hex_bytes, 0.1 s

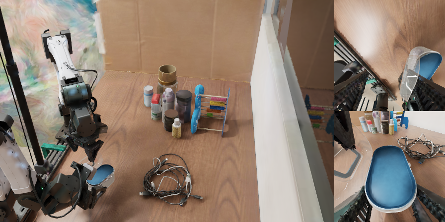R -236 853 737, 51 44 74, 82 1 -58, 56. L -286 785 827, -5 100 -6, 81 0 -58, 77. Camera 914, 0 59 81, 100 0 0

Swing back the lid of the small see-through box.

80080080080080080081D8097FF7FE8008008002C4
